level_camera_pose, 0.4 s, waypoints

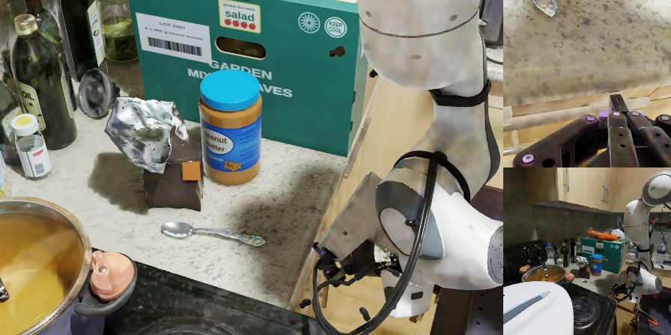R 113 769 662, -52 63 58, 58 -24 78, 1. Camera 740, 0 67 75, 100 0 0
R528692416448563558558476578001

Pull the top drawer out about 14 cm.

R525698417445560558559478578000
